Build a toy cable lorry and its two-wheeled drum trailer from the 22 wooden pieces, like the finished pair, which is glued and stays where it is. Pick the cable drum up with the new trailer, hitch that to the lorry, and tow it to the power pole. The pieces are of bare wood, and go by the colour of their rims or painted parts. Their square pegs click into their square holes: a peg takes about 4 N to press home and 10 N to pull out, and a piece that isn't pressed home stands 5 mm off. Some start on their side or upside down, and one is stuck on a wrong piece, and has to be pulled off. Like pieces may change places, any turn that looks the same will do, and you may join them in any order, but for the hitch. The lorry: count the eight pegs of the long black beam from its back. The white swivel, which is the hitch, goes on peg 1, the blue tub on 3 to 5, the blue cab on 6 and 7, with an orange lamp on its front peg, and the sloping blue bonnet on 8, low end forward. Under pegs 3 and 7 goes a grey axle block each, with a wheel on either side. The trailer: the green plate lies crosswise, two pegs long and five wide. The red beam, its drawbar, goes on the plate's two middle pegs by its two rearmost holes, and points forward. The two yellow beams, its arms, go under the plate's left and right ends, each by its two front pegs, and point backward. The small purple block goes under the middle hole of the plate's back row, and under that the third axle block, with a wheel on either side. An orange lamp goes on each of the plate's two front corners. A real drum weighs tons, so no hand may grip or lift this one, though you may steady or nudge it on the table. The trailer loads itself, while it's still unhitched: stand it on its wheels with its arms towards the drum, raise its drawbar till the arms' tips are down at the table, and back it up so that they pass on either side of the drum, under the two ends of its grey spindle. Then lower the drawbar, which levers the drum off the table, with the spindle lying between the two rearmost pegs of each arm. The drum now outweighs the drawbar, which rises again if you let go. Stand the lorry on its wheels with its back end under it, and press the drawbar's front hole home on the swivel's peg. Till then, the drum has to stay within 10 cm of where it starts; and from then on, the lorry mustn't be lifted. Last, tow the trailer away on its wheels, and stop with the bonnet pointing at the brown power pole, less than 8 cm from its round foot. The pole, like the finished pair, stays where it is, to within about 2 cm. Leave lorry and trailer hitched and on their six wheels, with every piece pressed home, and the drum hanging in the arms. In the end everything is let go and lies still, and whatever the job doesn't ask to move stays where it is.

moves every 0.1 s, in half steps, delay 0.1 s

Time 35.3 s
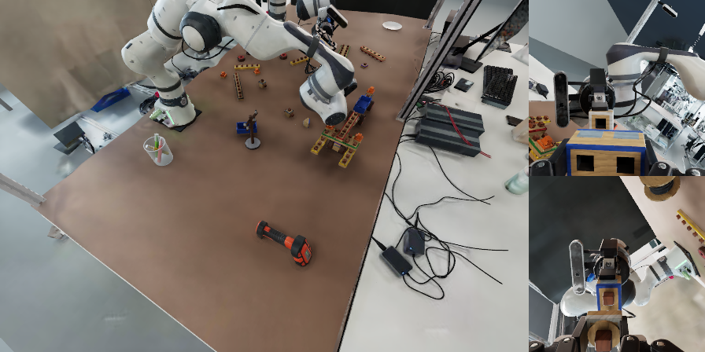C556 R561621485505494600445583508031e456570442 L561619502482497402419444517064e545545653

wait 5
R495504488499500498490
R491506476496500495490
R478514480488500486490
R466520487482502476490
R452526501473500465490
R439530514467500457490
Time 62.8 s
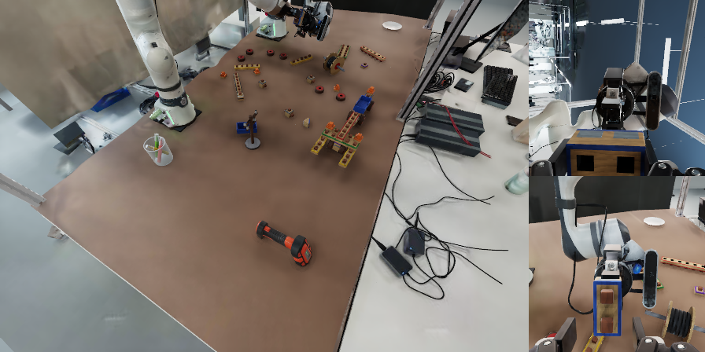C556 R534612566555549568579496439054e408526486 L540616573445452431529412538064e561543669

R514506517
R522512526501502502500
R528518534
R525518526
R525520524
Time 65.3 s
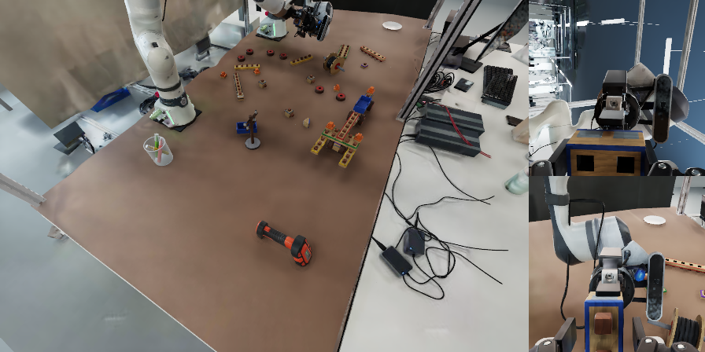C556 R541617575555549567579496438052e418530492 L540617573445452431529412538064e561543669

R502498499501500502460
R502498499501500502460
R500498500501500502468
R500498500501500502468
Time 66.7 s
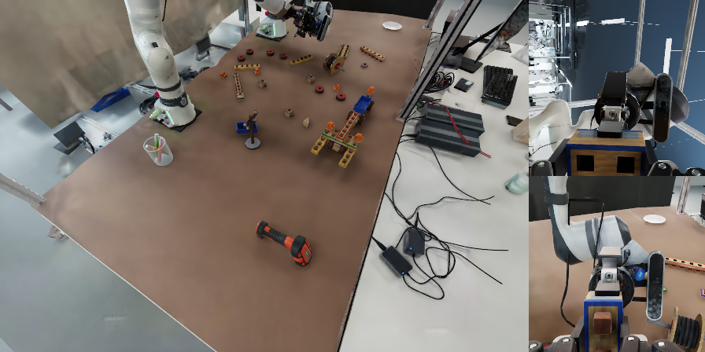C556 R541618575555550567579496438032e418530492 L540617573445452431529412538064e561543669

hold
L502498499500500500516
L502498499500500500516
L502498499500500500516
L502498499500500500510
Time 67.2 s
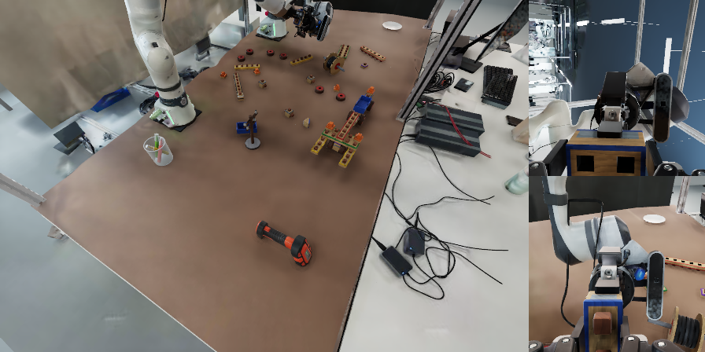C556 R541617575555550567578497438032e418530492 L540616573445452431529412538074e561543669

hold
hold
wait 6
R494498492 L509508514
R490496488 L518516524
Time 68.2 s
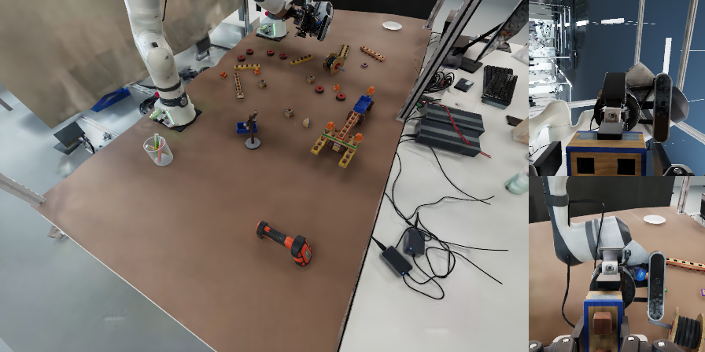C556 R541617575555549567578497438032e418530492 L540616573445452431529412538080e561543669

R490494488 L519518526
R486492486 L520520533
R483490486 L515520537
R480488485 L512518537
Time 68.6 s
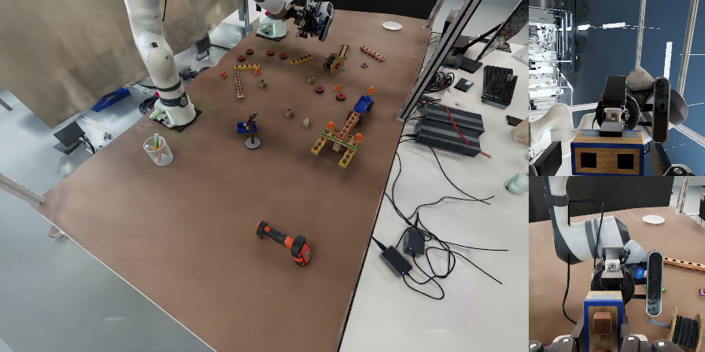C556 R542617575555549567578497438032e418530492 L543618574447453430528412537080e562544670

R479488484 L510514536
R479488484 L507512533496506501500
R479488484 L507508533494506499500
R478488487 L507508533494504499500
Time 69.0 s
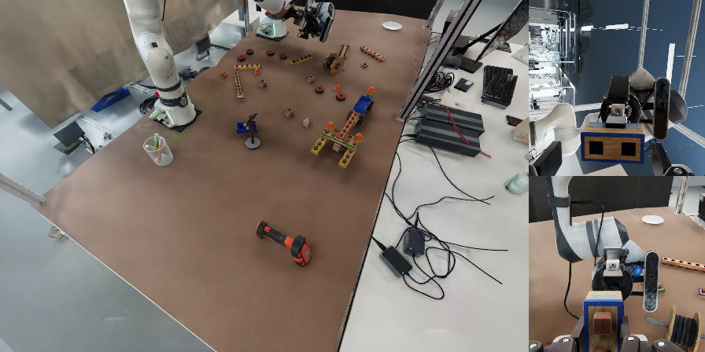C556 R541617573556549567578497438032e417530491 L545621576447454429529411536080e564544670

R478490487 L507504530493504501500
R481490490 L505502527493504501500
R482492491 L501498526492506499500
R485494492 L498496523492506499500
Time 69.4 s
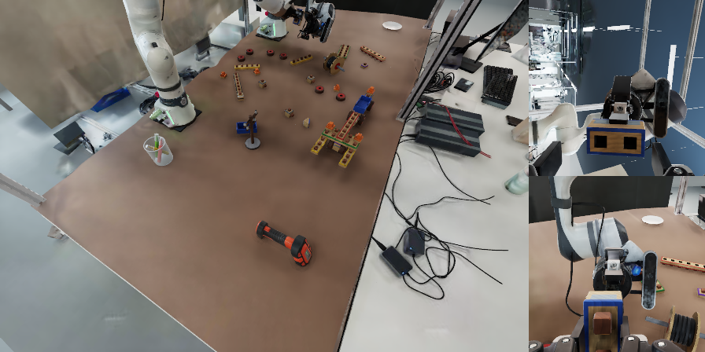C556 R540616573556549567578497438032e416529491 L547622578447455428529411535080e565545670

R485494492 L497494521492506499500
R485494492 L498494520492504499500
R486494493 L498494520492504499500
R489494493 L498498517492504499500
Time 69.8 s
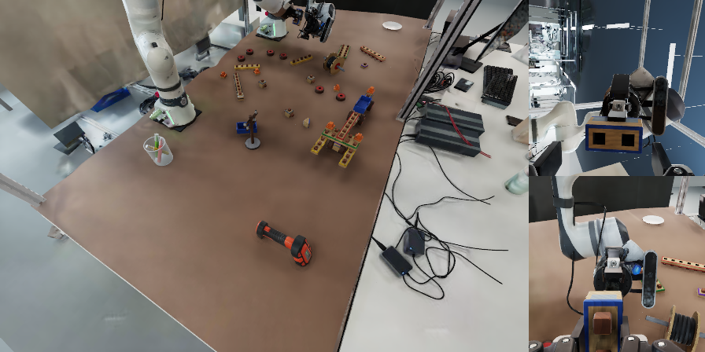C556 R540616572555549567578496438032e415529490 L546622579446454429529411536080e565545670

R493496498 L499500511
L501502504
hold
R501502502
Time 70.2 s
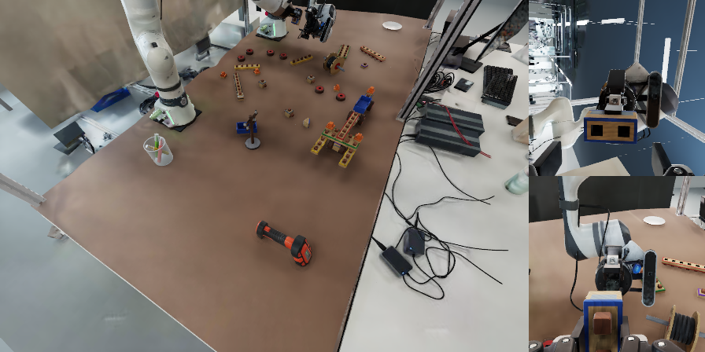C556 R538615572555549567579496439032e414528490 L546622581445452432529412538080e566546670

R504502502
R504502502
R504502502
R504502502
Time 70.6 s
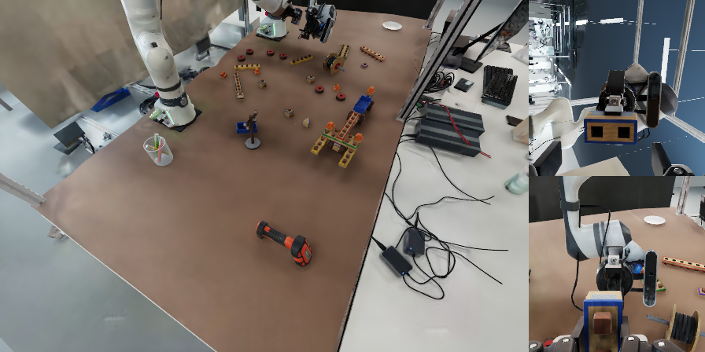C556 R538615571555549567579496438032e414528489 L547622580445452432529412538080e566547670

R504502502
R504502502
R504502502
R504502502
R504502502
R504502502
R504502502
R504500502
R504500502
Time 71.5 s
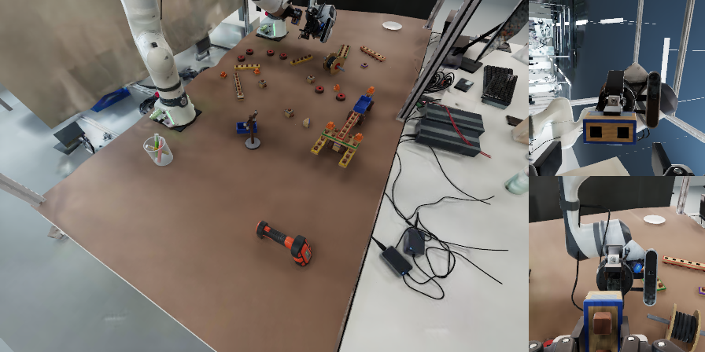C556 R538615571555550567579497438032e414528490 L547622580445452432529412538080e566547670

R504498502
R504498502
hold
hold
hold
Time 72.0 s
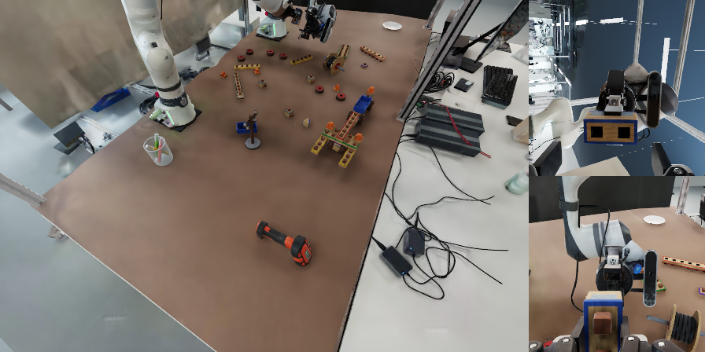C556 R538615572555549567579497438032e414528490 L547622580445452432529412538080e566547670

R487510497493498501490
R474520493488496502490
R451538489477492504490
R429554481470492504490
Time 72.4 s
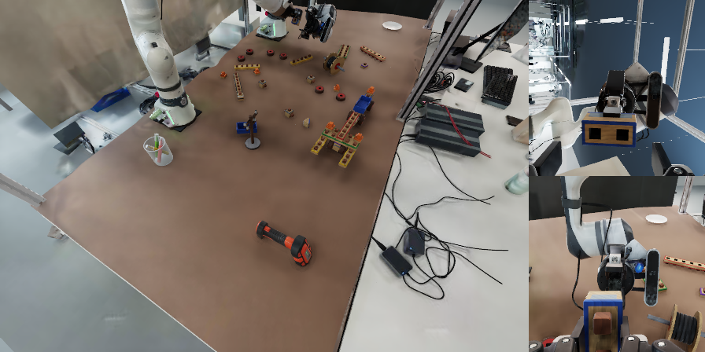C556 R538616572554551567580495440032e414528490 L547622580445452432529412538080e566547670

R434546480473494505490
R424546478471492503490
R416544471469490503490
R413542468469490503490
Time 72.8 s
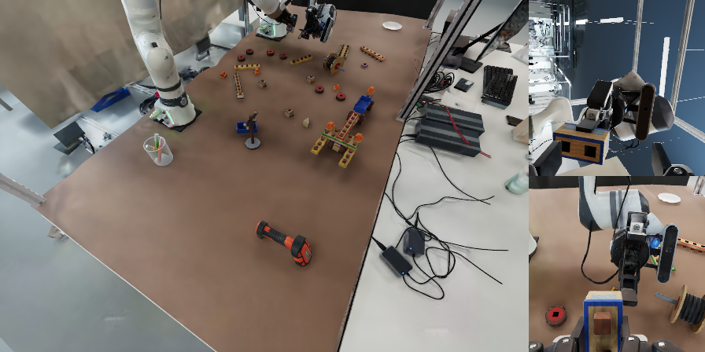C556 R531624571548561563583489446032e413528490 L547622580445452432529412538080e566547670

R405546467466490503490
R399548467464488504490
R402546467467488504490
R401546466467486504490
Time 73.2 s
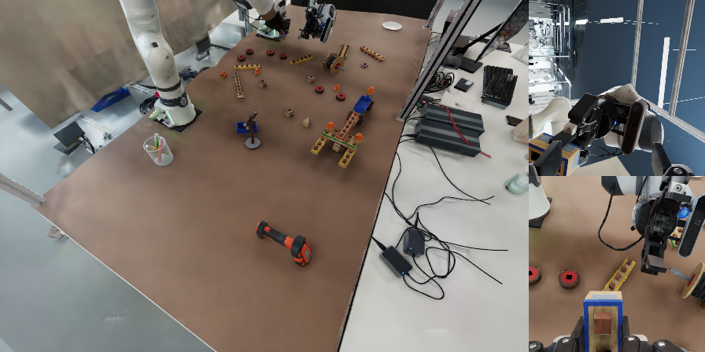C556 R521633569542572555588483455032e410527490 L546622580445452432529412538080e566547670

R401546463467486504490
R407544463469486503490
R405544462470486504490
R405544465470486504490
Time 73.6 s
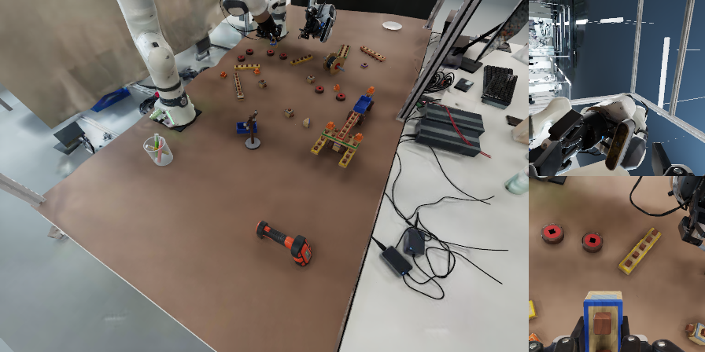C556 R509641567534582546592480467032e407526489 L546622580445452432529412538080e566546670

R409542466473486505490
R406542466472484507490
R407544463474482509490
R411540462474482509490
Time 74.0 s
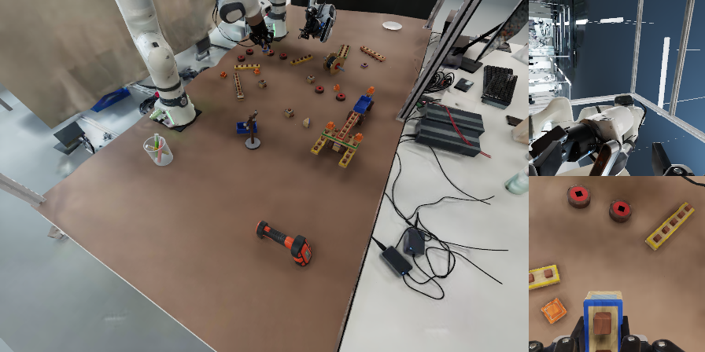C556 R498650565528589536595479478032e405525488 L546622580445452432529412538080e566546670

R413542461475482511490
R411542462473480512490
R415540464475482511490
R415540467473480512490
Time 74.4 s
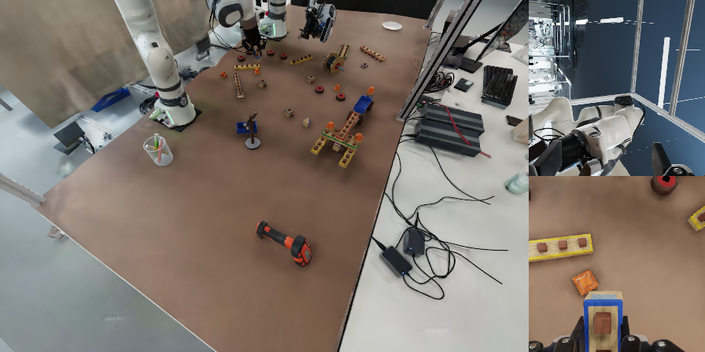C556 R486658561519595526598483491032e404525488 L546622580445452432529412538080e566546670

R415542467473480512490
R419542469476480512490
R422544469477480514490
R426544471477482514490
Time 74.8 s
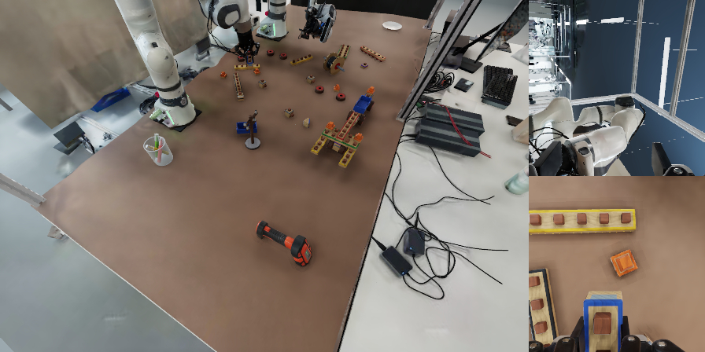C556 R475665558510598515599489504032e404525488 L546622580445452432529412538080e566546670

R433542476479484512490
R452528483486490509490
R461526488490492506490
R467524489492492506490
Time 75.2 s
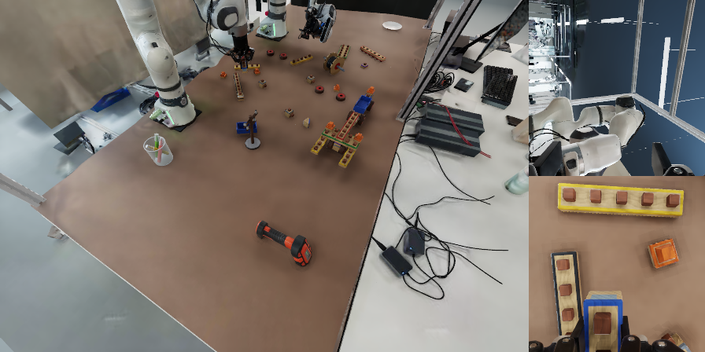C556 R466671556504600506599496513032e406526490 L546622580445452432529412538080e566546670

R467524489492492506490
R468522490492494506490
R474518491493494504490
R479516494494496502490
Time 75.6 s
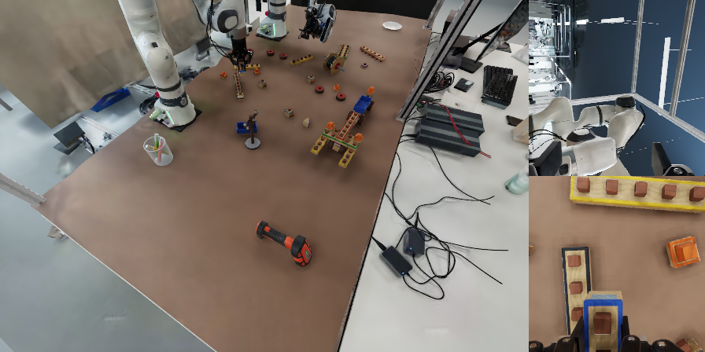C556 R463676554500600503599499517032e408527491 L546622580445452432529412538080e566546670

R483514496
R487514497
R489516499
R491512502
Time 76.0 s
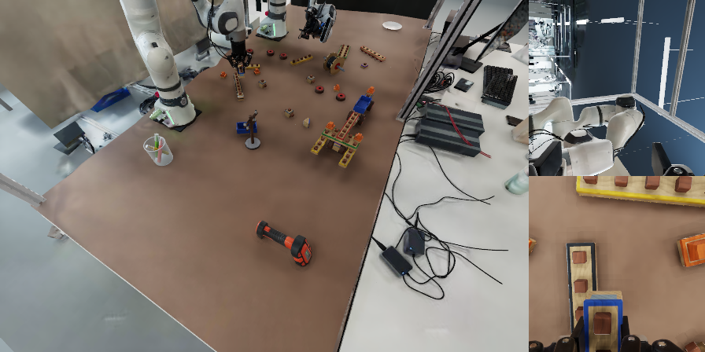C556 R462678554499600501598500518032e409527492 L546622580445452432529412538080e566546670

R495506504
R497502505
R498498507
R501498507
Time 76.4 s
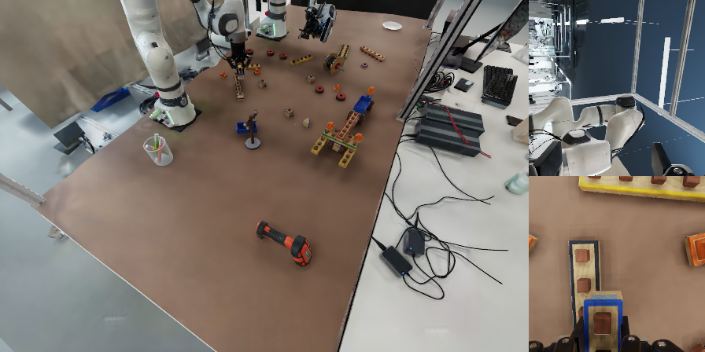C556 R461679553499600500598501518032e410528493 L546622580445452432529412538080e566546670

R501498507
R499498506
R498498504
hold
hold
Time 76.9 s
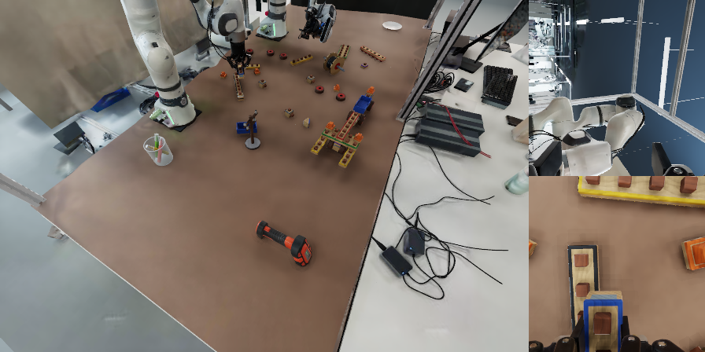C556 R461679554500600501598500518032e410528493 L546622580445452432529412538080e566546670

R499500496
R499500496
R499500496
R497500497
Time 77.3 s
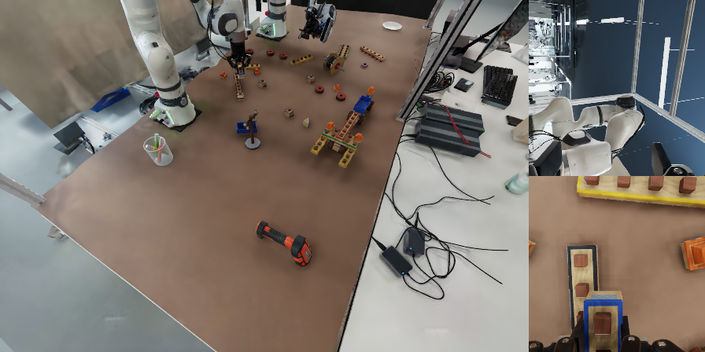C556 R461679554500600501598500518032e410528493 L546622580445452432529412538080e566546670

R497500497
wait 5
R490498503
R480498507
R471498509
R468496508500498500490
R470494507
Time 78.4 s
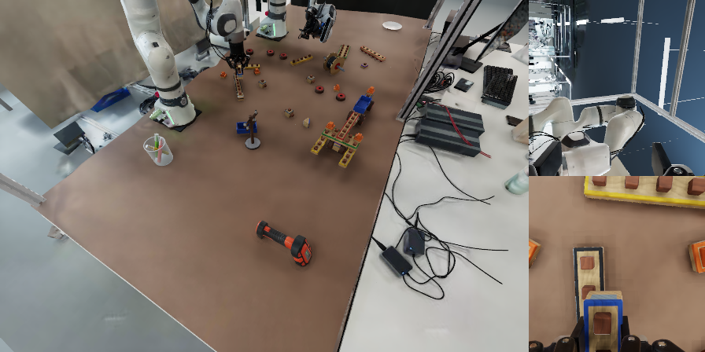C556 R459680555500600501598500518032e409528493 L546622580445452432529412538080e566546670

R477494506
R481496505
R481498505
R485500504
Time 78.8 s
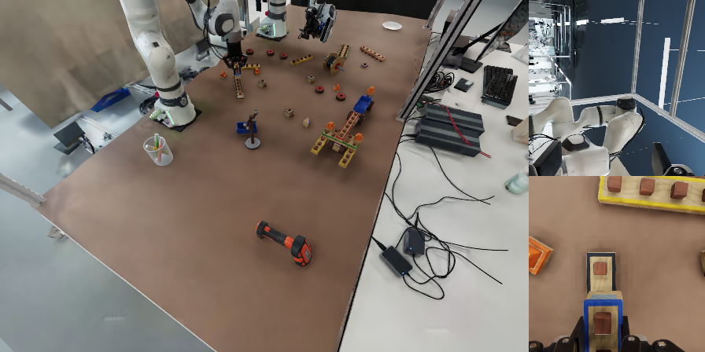C556 R456680556500600501598500519032e408527493 L546622580445452432529412538080e566546670

R488500502
R493500501
R496500501
R497500503
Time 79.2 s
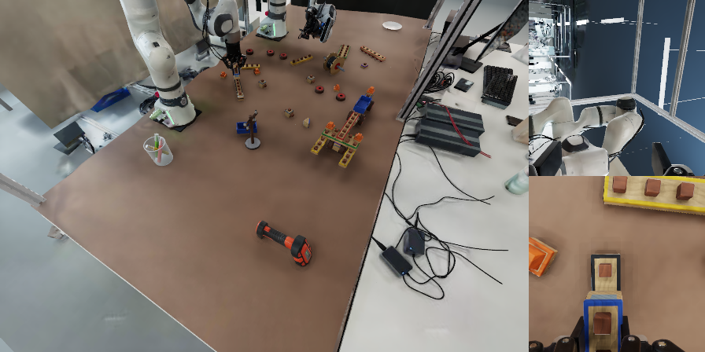C556 R454680556500600501598500519032e408527494 L546622580445452432529412538080e566546670

R497502503
R497502503
R497502503
R497502503
R497502503
R497504503
R498504501
R500504500
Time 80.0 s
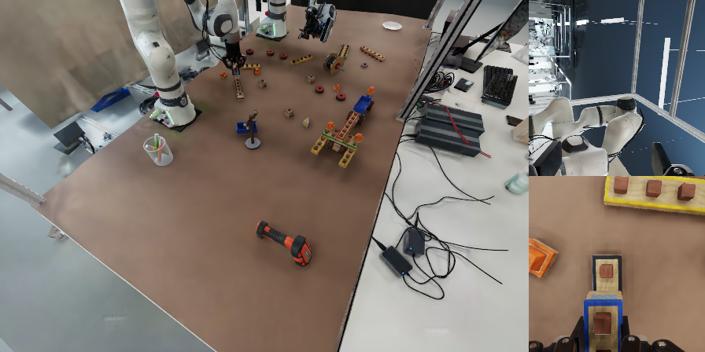C556 R454680556500600501598500519032e408527494 L546622580445452432529412538080e566546670

R501504502
R503504500
R503504500
R503504500
R503504500
hold
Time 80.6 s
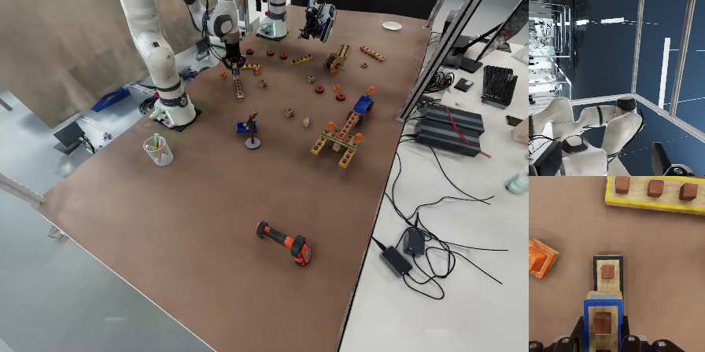C556 R454681556500600501598500519032e408527494 L546622580445452432529412538080e566546670

hold
hold
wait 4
R503498503
hold
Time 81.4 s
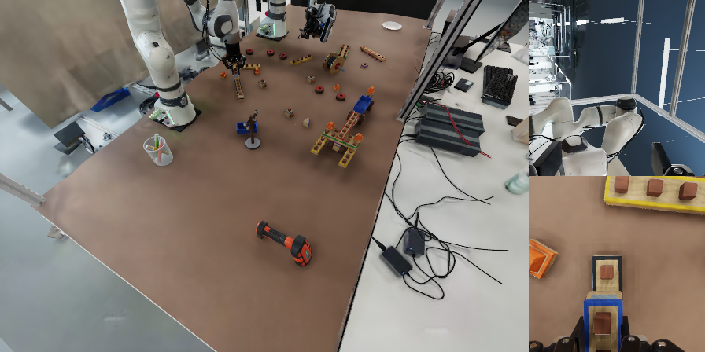C556 R454681556500600501598500519032e409528494 L546622580445452432529412538080e566546670

hold
R500502500
hold
hold
hold
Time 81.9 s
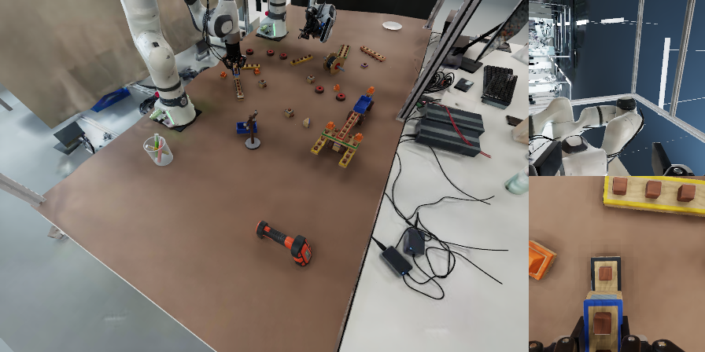C556 R454681556500600501598500519032e409528494 L546622580445452432529412538080e566546670

R502502499
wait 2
R502502499
hold
R500502500
hold
R500502500
R500502500
R500504500
R500504500
R500506500
R499508498
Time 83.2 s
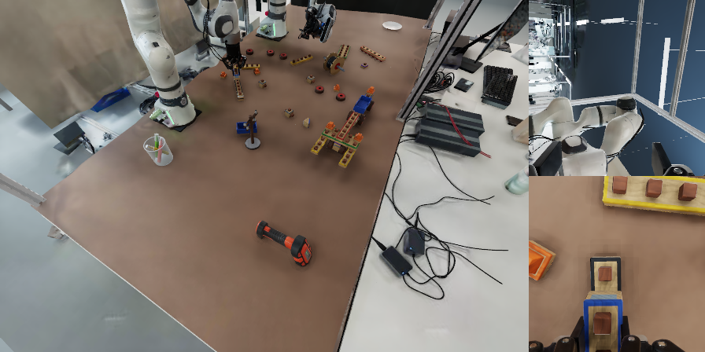C556 R454682556500600501598500519032e410528494 L546622580445452432529412538080e566546670

R499506498
R500506500
R500506500
R500506500
R500506500
R500506500
R500506500
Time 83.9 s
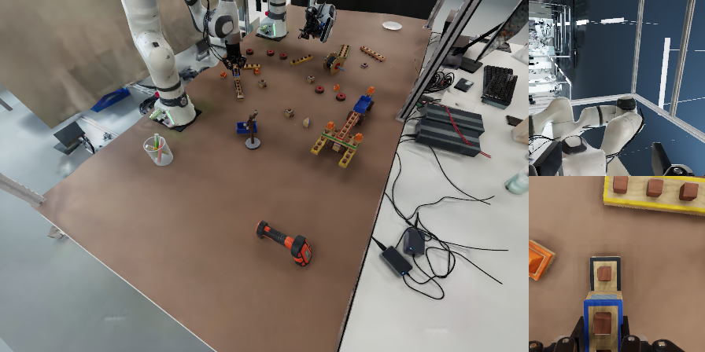C556 R454682556500600500598500519032e410528495 L546622580445452432529412538080e566546670

hold
hold
hold
hold
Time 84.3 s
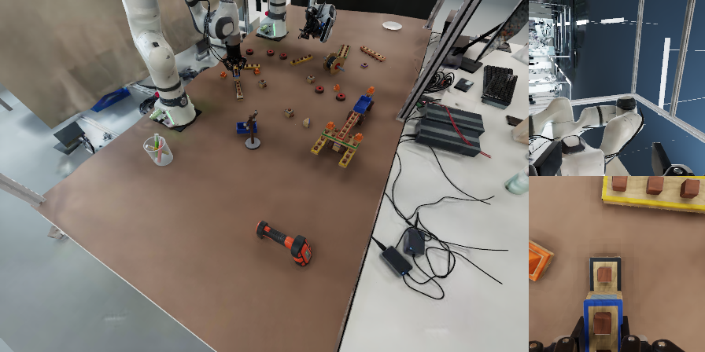C556 R454683556499600501598500519032e411529495 L546622580445452432529412538080e566546670

R500498500
R500502500
R500504500
R500506500
R497510500500500503490
R495516497
R492520496
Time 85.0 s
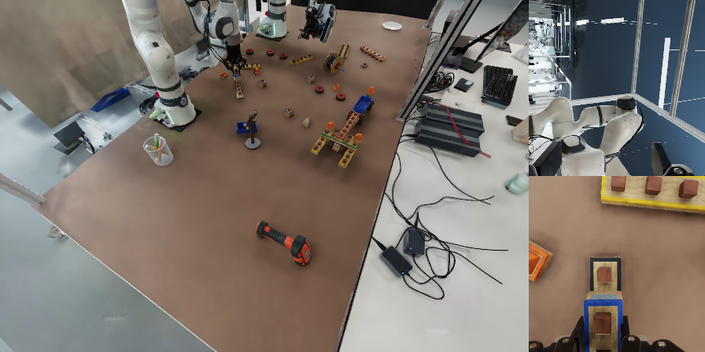C556 R454683556500600501598500518032e411529495 L546622580445452432529412538080e566546670

R491524495
R489528493
R488530492498500504490
R487532490497500505490
R485532492497500505490
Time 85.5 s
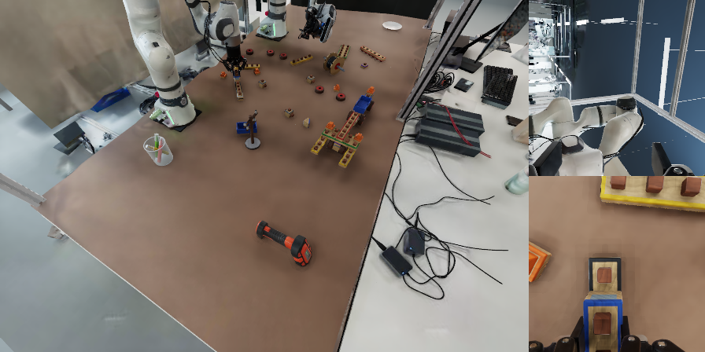C556 R454684556500600501598500518032e412529496 L546622580445452432529412538080e566546670

R484536490498500507490
R483542488496500508490
R483542488495500512490
R483542488494500518490
R483542488498500517490
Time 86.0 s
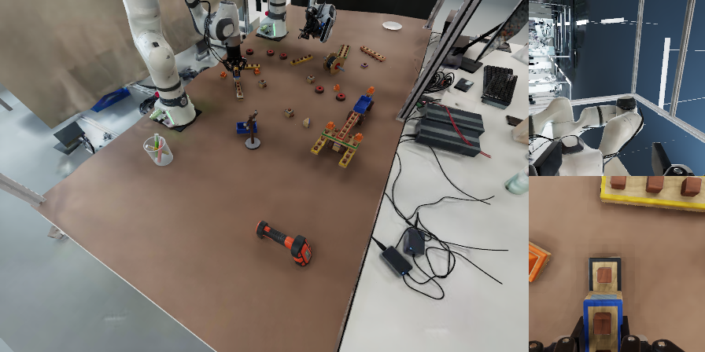C556 R454684556500600501598500518032e412529496 L546622580445452432529412538080e566546670

R483542488503500516490
R481542487506500510490
R481542487508498506490
R481540487504498502490
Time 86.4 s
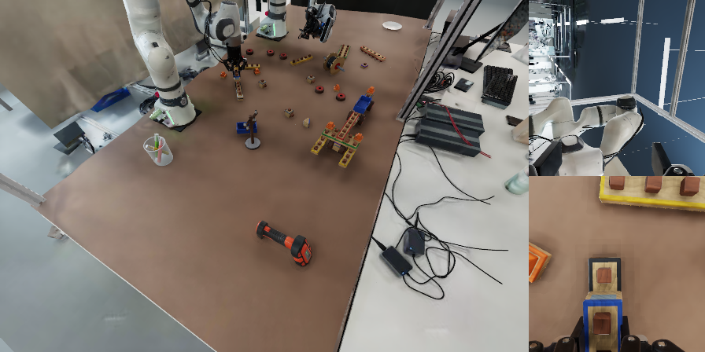C556 R454684556498600502598502518032e412529496 L546622580445452432529412538080e566546670

R481540487503498497490
R481540487497498497490
R481540487493498498490
R481540487488500502490
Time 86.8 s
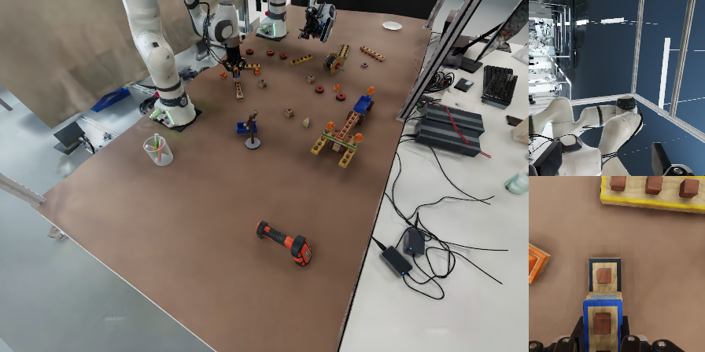C556 R454685556502600503598498518032e412529496 L546622580445452432529412538080e566546670

R483538488487500506490
R483538488485500510490
R483538488484498516490
R483538488487498519490
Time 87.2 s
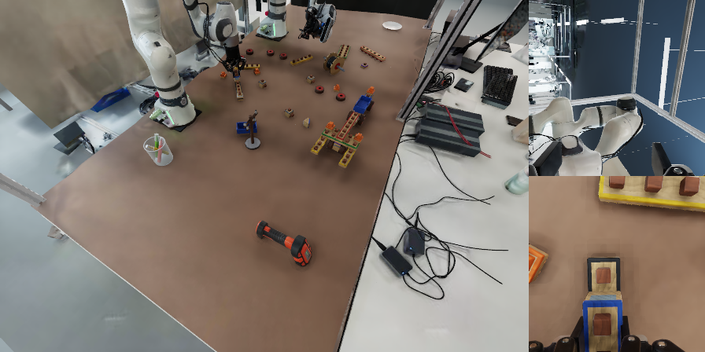C556 R454685556503600500598497518032e412529496 L546622580445452432529412538080e566546670

R483538488491498520490
R483538488497498521490
R483538488502498522490
R483538488502498514490
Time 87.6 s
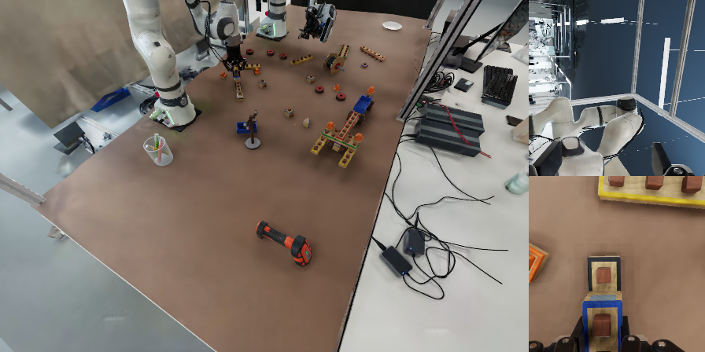C556 R454685556499600499599501517032e412529497 L546622580445452432529412538080e566546670

R483538488502498506490
R481538487
R481538487
R483538488
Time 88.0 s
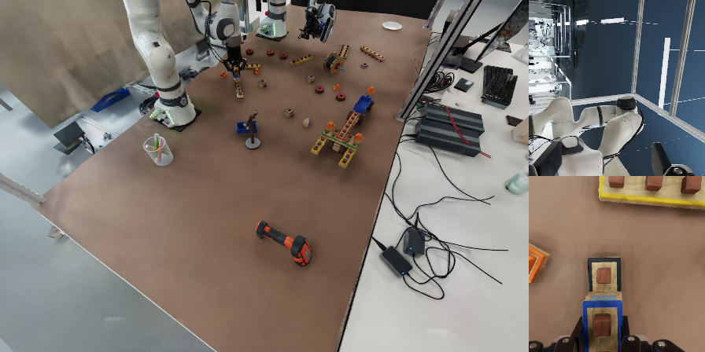C556 R454685556499600500599501517032e413529496 L546622580445452432529412538080e566546670

R483536488499498506490
R485530489
R488522492500498503490
R492516494
R495508497
R496502498501496502490
R500496500
R500492500
R499488498
R500486500
R499482498
R499482498
R497482500
R497482500
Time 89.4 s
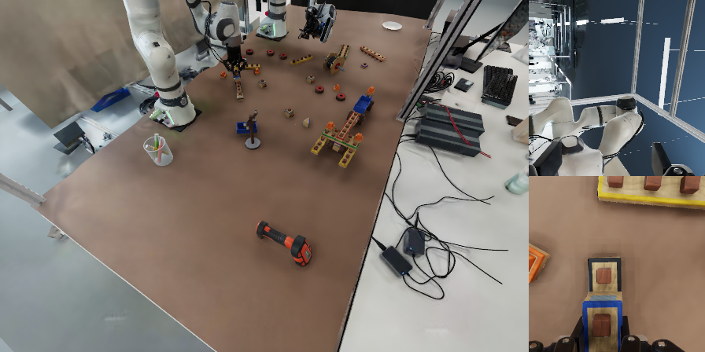C556 R455685556499600500599501517032e412529496 L546622580445452432529412538080e566546670

R497482500
R497482500
R497482500
R496484498
R496486495
R496492493
